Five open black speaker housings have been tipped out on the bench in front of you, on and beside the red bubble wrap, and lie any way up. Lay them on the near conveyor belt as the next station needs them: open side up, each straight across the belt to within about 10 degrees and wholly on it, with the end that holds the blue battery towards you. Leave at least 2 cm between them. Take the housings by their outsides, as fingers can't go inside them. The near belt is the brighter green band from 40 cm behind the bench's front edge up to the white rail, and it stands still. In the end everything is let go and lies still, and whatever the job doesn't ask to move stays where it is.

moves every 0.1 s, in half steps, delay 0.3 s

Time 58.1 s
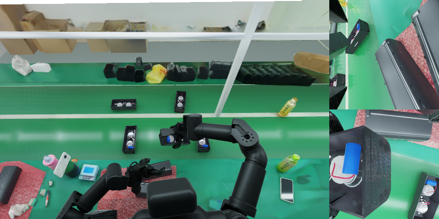C551 R510767396473595516472476593092e588670335 L490772357548570553417516554107e399738277

R529536519513470485490 L486534505495528524500
R531538519513472485490 L488534505495530522500
R533538520513472485490 L486534507495530522500e494450554
R531538519511470484490 L484534503495532520500e490442552
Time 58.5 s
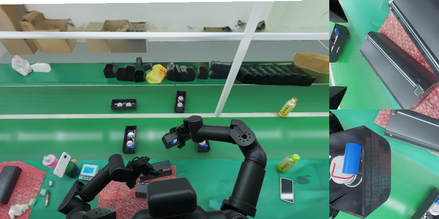C551 R515774399478595521449471581092e588671336 L487779358545579541428505569107e399733288

R531538521511470482490 L480536507495532520500
R531538521511470482490 L480536505495532520500
R531538521511470482490 L484536503493532518500
R531536523511472482490 L486534501493530516500
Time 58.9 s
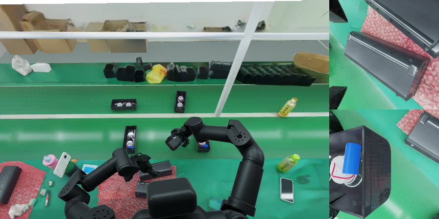C551 R520780403484595525429471564092e586673336 L485787358541587528445499584107e399725298

R531536521511472482490 L486532503493528514500
R529536521511470482490 L488526501496524510500e505462528
R531536521509470480490 L488522503498518510500
R531536521509470480490 L490512502498510506500
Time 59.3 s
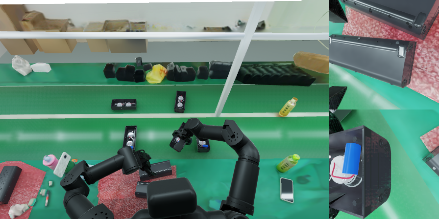C551 R526787408489595530413476544092e582675338 L482794359536592515465499594107e400717305

R529536521509472480490e482524507 L498504502
R531544521507472480490e480532507
R527550521507472480490
R523554517507478484490
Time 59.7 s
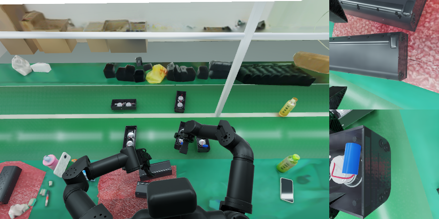C551 R531794412495594535403487521092e577677340 L480797359533594509476499597107e401712309

R518552509505484488490
R516546507502488492490
R508530504500494496490
R506524502
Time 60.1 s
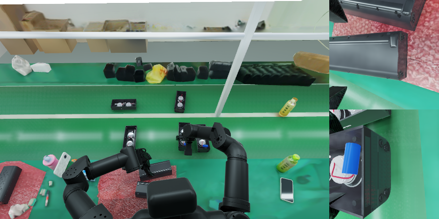C551 R535803416499592539400498503092e572684341 L480797359533594509476499597107e401712309

R504524502e506530498
R504524500e510532496
R504520500
R502516502
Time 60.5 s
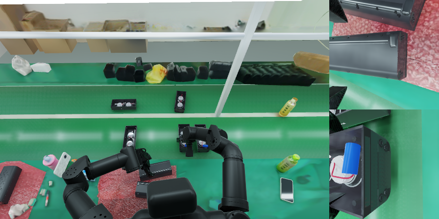C551 R536809416500592539400501498092e569689341 L480797359533594509476499597107e401712309

R502514502
R500508500
R502508502
R502508502
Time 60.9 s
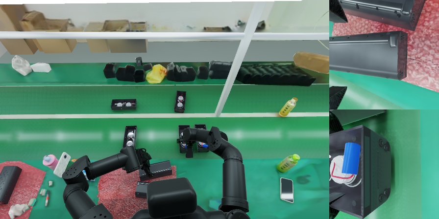C551 R537812416500592539400501499092e570693341 L480797359533594509476499597107e401712309

R502512500e506518496
R502512500e508520496
R502508500
R502504500
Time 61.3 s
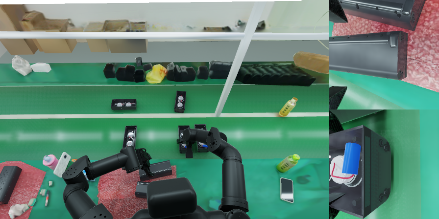C551 R537813416500592539400501498092e570694341 L480797359533594509476499597107e401712309

hold
hold
hold
hold
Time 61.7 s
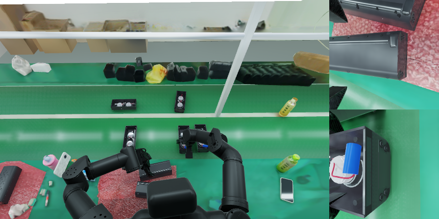C551 R537815416500592539400501498092e570696340 L480797359533594509476499597107e401712309

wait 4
R500500500500500498516 L502510498500502500500
R500500500500500498516 L504522498500504502500
R500500500500500500515 L504528496
R498502498500500500508 L508528496
L508528498
R500502496 L508530498
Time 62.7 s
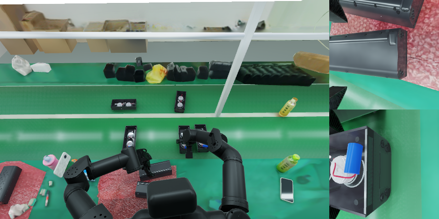C551 R537815416501592539400501499103e570696340 L481800359533594509477499597107e402713309

L508530498
Re510508496 L508530498
R502482498e522494497 L508528498
R500466494 L508528498
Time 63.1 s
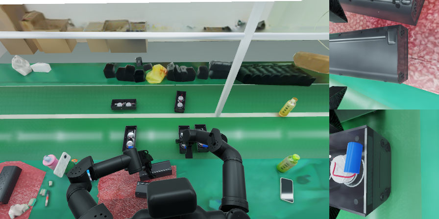C551 R537815416500592539400501499108e571696340 L482805359532594508478499597107e404715310

R500440494 L508524498
R498426494 L506522498
R498448500 L502514500
R496450500 L500506498
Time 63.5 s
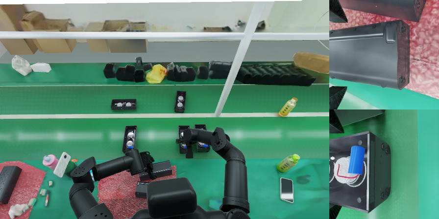C551 R537811415501592539400502499108e574694340 L484810360532594508478499597107e406718310

R498444490
R496454498 L500502498500502500460
R496480502 L500502498500502500460
L500500498500500500460
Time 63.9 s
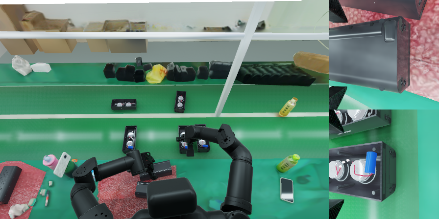C551 R538800413501592539400502499108e579686339 L485812360532594508478499597107e407719311

L500500498500500500460
L500500500500500500460
L500500500500500500460
L500482500
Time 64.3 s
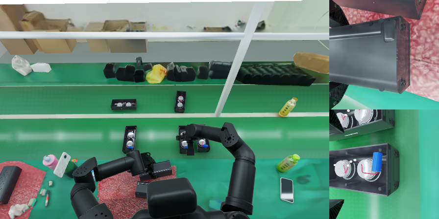C551 R537796413501592539400501499108e581683339 L485812360532594508478499598089e407719311

L500466500
L502442506
L504434510
L504440510
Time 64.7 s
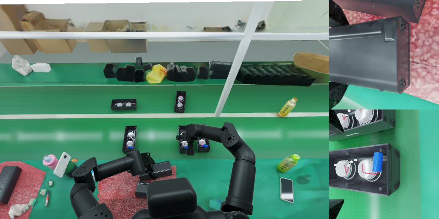C551 R537796413501592539400501499108e581683339 L484811358532595507478500598089e407718311

L504462508
L502468508
L502468506
L504466508
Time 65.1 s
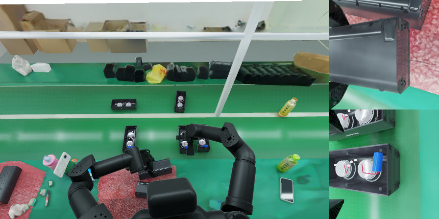C551 R537796413501592539400501499108e581683339 L484801359532594507478500598089e405714312

L504472508
L502478506
L502480506
L502482506
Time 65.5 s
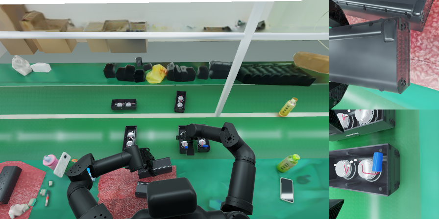C551 R537796413501592539400501499108e581683339 L484796359532594507478500598089e404712312

L502482506
L502484506
L502484506
L502486506
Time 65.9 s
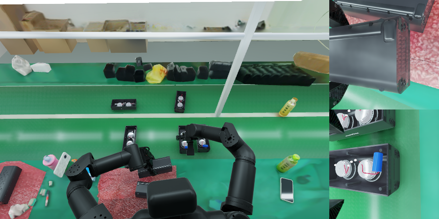C551 R537796413501592539400501499108e581683339 L484793359532594507478500598089e404711312

L502490506
L502492506
L502494506
L502494506
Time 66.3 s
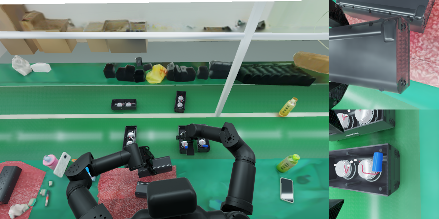C551 R537796413501592539400501499108e581683339 L484792359532594508478500598089e404711312

L502496504
L502496502
hold
hold
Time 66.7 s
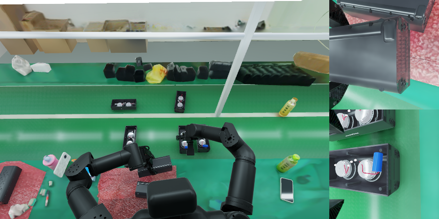C551 R537796413501592539400501499108e581683339 L484791359532594508478499598089e404710313

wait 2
L504494504504502494490
L508486508507504488490
L510480510511504480490
L513476513513504477490
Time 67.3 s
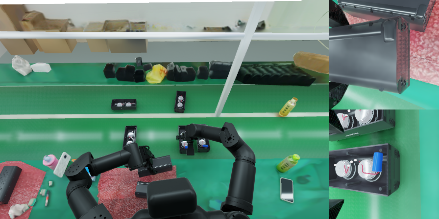C551 R537796413501592539400501499108e581683339 L485791360533594509479499598089e403710312

R496490496498502506500 L513470515515506473490
R492480490495504512500 L517466517517508471490
R487464485491508518500 L515468515517506471490
R483454481489510524500 L517468513517506471490
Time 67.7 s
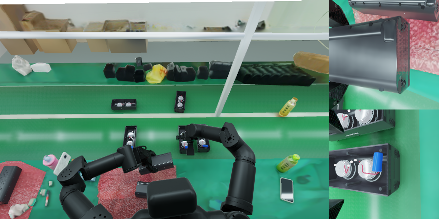C551 R537796413500592539400501499108e582683339 L488785363547587515481493598089e397710306

R479442479487512527500 L517468515519506471490
R481440475485512529500 L517468517519504471490
R477436477485512531500 L515470519519504471490
R479438477483512529500 L515468519519504471490
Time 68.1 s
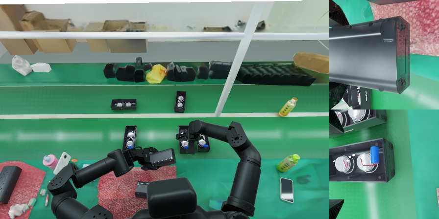C551 R534789408490594532401487505108e587680337 L492777367566572523484483597089e390711297

R477438475483512529500 L515468519519502471490
R481436479483514529500 L515468519519502471490
R481438477481512527500 L515470517521502471490
R481438477481512527500 L517470519521502473490
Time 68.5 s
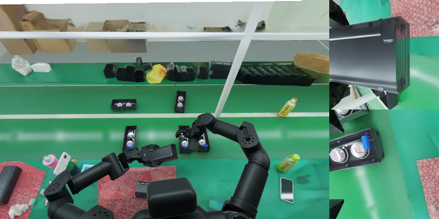C551 R529777402472594521407468517108e595677333 L496769371580552530483472594089e388714292

R481438477479512527500 L519468517519502471490
R485440477479512527500 L519466519521502471490
R483440477479512525500 L519468519521500471490
R483440475477512525500 L519466519521500471490
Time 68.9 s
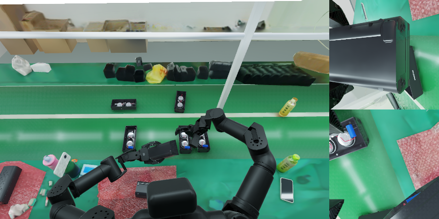C551 R525765396454588510417454530108e600676330 L500761375589529535478461589089e390719290

R481438475477510525500 L519466519521500471490
R481440475477508525500 L517466521521498471490e552554510
R481442475475508525500 L517466519519498471490e560554511
R483442475475510523500 L517464521519496469490
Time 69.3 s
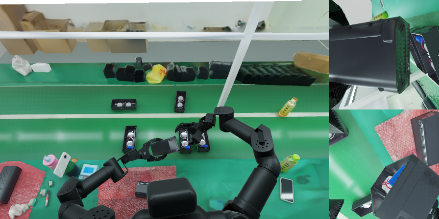C551 R521752390439579500429446545108e604677328 L504753378593504537470452582089e396727292

R485448477477508521500 L515468521519496471490
R485450475477506519500 L515472517517496475490
R487460479481504515500 L511478517513496481490
R491468486485504513500 L507480512511496482490
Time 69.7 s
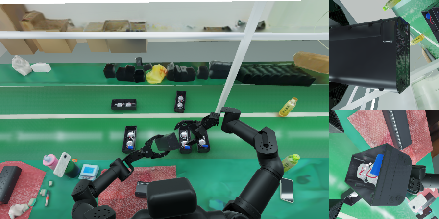C551 R517740385426566490442444560108e607677326 L507746382591479536459447574089e408736295

R494482494492502508500 L504488508506498490490
R498496498 L502496504
hold
L500496500
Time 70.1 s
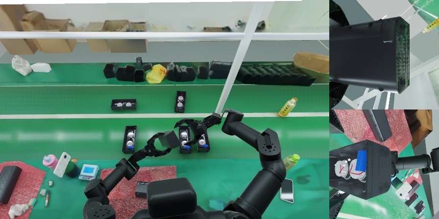C551 R514732381419557485450446568108e609678324 L509741384587464535450446568089e419741299

L500496498
hold
hold
hold
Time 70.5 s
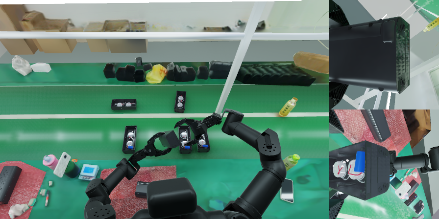C551 R514732381419556485450447568108e609678324 L510741385586464535450446568089e420741299

hold
R490506500502502502500
R480512499502504504500
R476518495
R476520493
R476520493
R478518495
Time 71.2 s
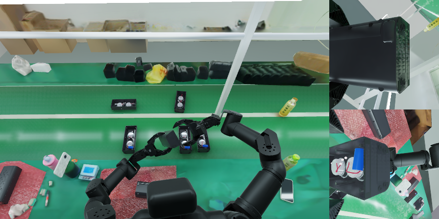C551 R512733381417555487453445569108e609678324 L510741385586464535450446567089e420741299

R488512495
R490510496
R488512497
R488512495
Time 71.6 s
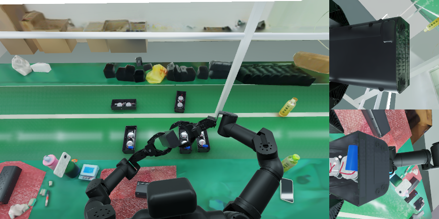C551 R507736380417555487453445569108e607679326 L510741385586464535450446568089e420741299

R490510496
R496506498
R496508498
R494508500
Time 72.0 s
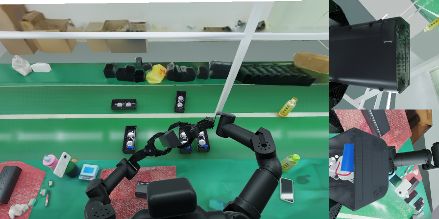C551 R505737380417555487453445569108e606679327 L510741385586464535450446568089e420741299

R492510500
R494508500
R498506500502500500460
R500502500502500500460
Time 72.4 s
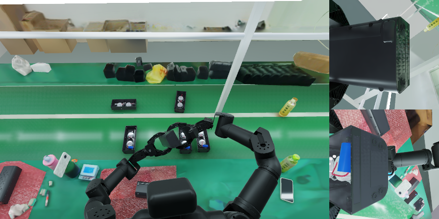C551 R503738379417554486453445569108e606680327 L510741385586464535450446568089e420741299

R502502498500500500460
R502500500500500500460
R502500500500500500460
R500500500500500500460
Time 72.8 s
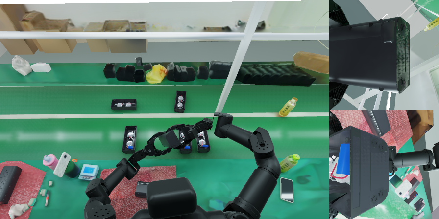C551 R503739379417555487452445568092e605680327 L509741385586463535449446567089e420741299

hold
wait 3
L502500500500500500519
L502500500500500500519
L500500500500500500517
